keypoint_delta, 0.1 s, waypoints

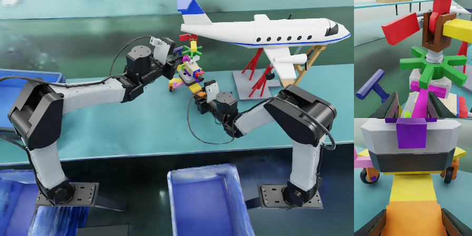R 96 654 495, -47 27 84, 87 0 49, 50. L -3 488 542, 67 15 73, 74 -2 -67, 28. Camera 714, -1 87 49, 100 1 0

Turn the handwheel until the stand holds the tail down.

R502500501509500505488500494 L490492522536495436552492461
